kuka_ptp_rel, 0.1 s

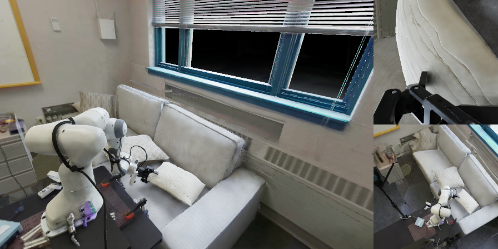R joints 47 96 -3 -68 -80 111 72, 519 211 74, 65 -68 -34, -24 25 -94, 87. Camera -98 -675 1058, 65 62 -44, 71 -70 5

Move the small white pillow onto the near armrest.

PTP_REL {A1 0.05, A2 0.02, A3 -0.08, A4 0.02, A5 0.09, A6 0.05, A7 -0.02}
GRIP(87.2)
